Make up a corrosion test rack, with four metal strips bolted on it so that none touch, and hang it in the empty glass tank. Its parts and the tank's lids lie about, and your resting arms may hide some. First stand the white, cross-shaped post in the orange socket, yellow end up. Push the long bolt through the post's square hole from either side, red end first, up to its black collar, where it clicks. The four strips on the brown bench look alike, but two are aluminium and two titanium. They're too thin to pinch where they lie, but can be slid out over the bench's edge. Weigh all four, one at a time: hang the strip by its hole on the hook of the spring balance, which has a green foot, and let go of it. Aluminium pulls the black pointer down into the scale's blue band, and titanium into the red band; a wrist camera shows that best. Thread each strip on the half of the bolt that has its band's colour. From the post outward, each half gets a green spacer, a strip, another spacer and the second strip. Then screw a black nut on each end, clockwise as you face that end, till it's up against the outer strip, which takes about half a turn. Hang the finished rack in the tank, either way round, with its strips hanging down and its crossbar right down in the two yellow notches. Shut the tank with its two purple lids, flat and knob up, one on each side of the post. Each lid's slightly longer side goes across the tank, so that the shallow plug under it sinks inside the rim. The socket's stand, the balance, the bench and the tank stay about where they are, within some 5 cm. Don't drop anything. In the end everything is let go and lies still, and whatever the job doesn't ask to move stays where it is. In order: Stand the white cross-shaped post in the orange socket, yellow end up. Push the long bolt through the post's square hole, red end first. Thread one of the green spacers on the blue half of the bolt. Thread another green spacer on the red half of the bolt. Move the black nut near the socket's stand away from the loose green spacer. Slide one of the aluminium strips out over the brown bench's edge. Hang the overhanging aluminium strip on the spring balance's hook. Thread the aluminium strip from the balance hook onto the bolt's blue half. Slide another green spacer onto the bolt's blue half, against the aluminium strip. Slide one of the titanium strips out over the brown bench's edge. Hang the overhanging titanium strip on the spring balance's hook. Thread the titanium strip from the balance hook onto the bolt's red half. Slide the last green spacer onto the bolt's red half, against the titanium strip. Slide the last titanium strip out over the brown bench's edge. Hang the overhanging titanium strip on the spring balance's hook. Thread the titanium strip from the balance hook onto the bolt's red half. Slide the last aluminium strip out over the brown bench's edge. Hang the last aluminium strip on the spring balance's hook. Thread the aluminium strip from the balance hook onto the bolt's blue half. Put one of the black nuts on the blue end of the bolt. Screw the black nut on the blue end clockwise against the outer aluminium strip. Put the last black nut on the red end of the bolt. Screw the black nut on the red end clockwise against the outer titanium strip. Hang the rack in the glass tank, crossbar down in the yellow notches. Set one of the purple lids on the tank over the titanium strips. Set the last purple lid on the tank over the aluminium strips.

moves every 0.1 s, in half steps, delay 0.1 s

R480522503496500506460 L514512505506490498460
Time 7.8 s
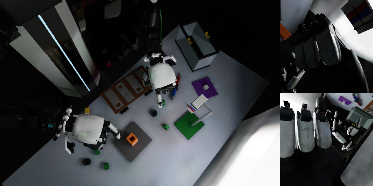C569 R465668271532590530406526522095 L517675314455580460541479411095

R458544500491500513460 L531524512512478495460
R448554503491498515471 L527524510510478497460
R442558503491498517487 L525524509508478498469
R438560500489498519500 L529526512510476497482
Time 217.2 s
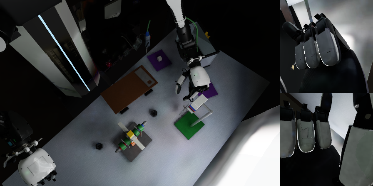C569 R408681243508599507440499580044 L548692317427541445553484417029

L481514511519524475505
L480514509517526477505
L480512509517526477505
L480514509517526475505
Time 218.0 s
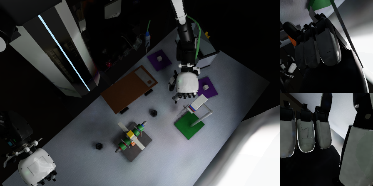C569 R408681243508599507440499580044 L540700322434573485516494401030

L480512507513526475500
L482510505512526473500
L484510503510526473500
L484508499510524473500
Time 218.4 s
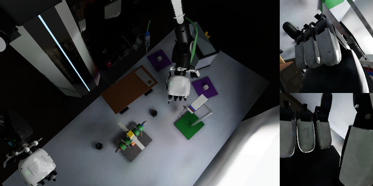C569 R408681243508599507440499580044 L537703324450586506494503400030

L486508497510524471500
L489502489508522469500
L491500482506520468500
L494496472506514466500
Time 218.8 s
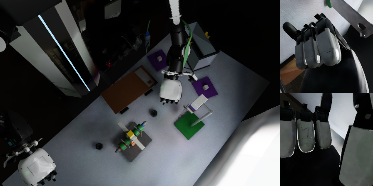C569 R408681243508599507440499580044 L535705323469593518481512403030

L494496466508510463500
L496494460506504462500
L491494454504500462500
L490496457502496464500
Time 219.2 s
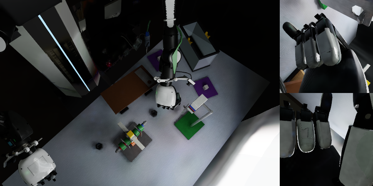C569 R408681243508599507440499580044 L537703317500597524482524405030

L492496458500494464500
L494494458498494460500
L492492458496496458500
L488494459494494462500
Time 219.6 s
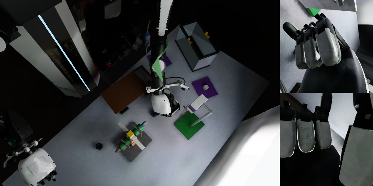C569 R408681243508599507440499580044 L539702310526593525494527404030

L486494461494492464500
L488494465492490464500
L488492465490492465500
L490490469490490465500
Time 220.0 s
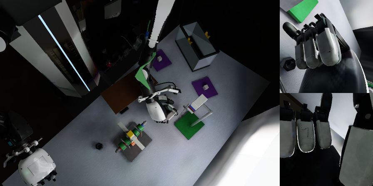C569 R408681243508599507440499580044 L538699303546586522505522403030

L494490472490488465500
L497486474490486465500
L497486476488484465500
L503482478486480469500
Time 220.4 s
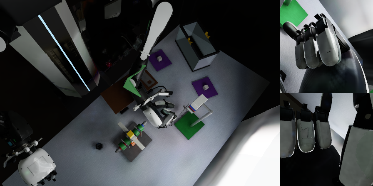C569 R408681243508599507440499580044 L539696298564574521518511402030

L509480479484476473500
L505488486489484483500
L500496494496494494500
L496500496
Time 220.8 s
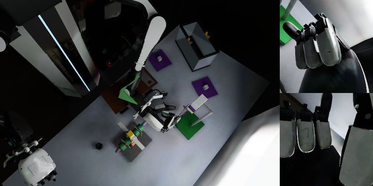C569 R408681243508599507440499580044 L540693296572565524531501405030

hold
hold
hold
hold
hold
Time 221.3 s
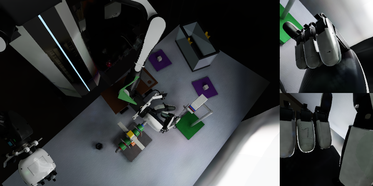C569 R408681243508599507440499580044 L540693296572565523531500405030

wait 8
L504500500500490500500
L508500502502480500500
L522504505500486498500
L535510510
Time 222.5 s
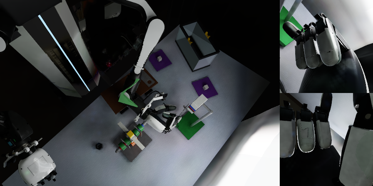C569 R408681243508599507440499580044 L542693296570565529539500408030

L537512516
L539512520
L525506515502500500468
L512502507502500500468
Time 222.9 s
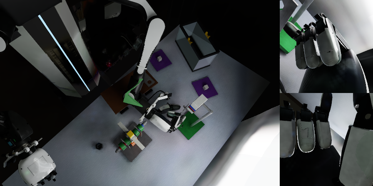C569 R408681243508599507440499580044 L547694298570565530539500408021

L504502504502500500482
hold
hold
hold
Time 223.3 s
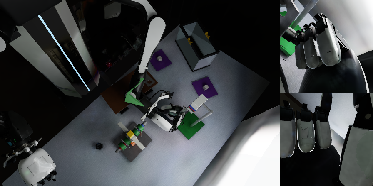C569 R408681243508599507440499580044 L548694298570565530539500408001

hold
L500482502
L500462500
L502450502
L504442498
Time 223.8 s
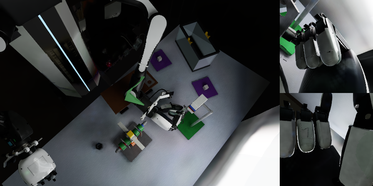C569 R408681243508599507440499580044 L548690298570564531538502408001

L504452500
L502462502
L495478510
L489488517
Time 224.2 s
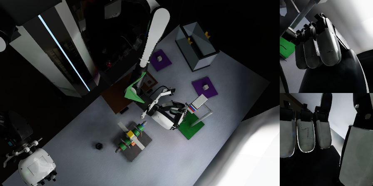C569 R408681243508599507440499580044 L548684299570565530539501408001

L487494519
L495496512
L497496510
L495494512
